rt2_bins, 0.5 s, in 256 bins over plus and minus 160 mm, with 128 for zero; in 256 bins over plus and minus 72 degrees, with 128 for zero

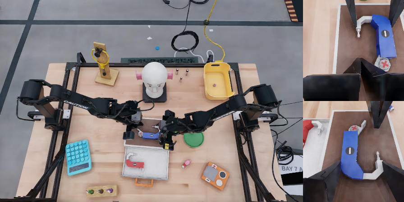R -41 -33 59, 5 71 -71, 100 -7 -1, 64. L -7 49 70, -4 -60 -80, -100 7 0, 0. Camera -308 -17 1031, 40 2 -91, 1 -100 -1

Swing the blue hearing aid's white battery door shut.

0 128 128 128 128 127 128 180 111 145 120 127 128 128 255
